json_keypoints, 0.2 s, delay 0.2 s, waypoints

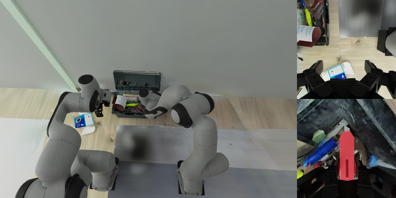R 488 10 92, 13 -11 -99, -61 -80 1, 28. L 320 303 396, -3 0 -100, -100 0 3, 85. Camera -99 -18 1357, 47 3 -88, 5 -100 -1
{"right": {"points": [471.7, 22.9, 210.5, 502.1, 28.7, 92.1, 473.1, -9.3, 92.5]}, "left": {"points": [323.2, 302.8, 515.5, 267.5, 302.4, 397.0, 372.4, 302.8, 394.2]}}

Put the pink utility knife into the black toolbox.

{"right": {"points": [476.3, 26.6, 200.2, 500.3, 21.4, 82.3, 488.0, 5.5, 82.2]}}
